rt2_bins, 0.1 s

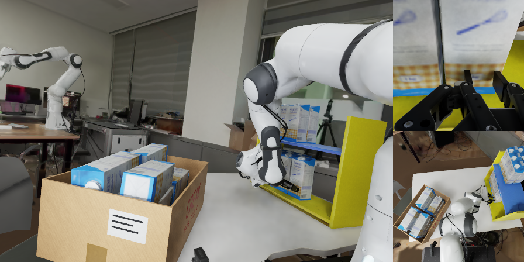R 625 -383 73, 3 -93 -36, -100 -4 0, 33. Camera -176 382 359, 96 -29 -7, -28 -95 12

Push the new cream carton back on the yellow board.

0 128 126 128 128 128 129 156
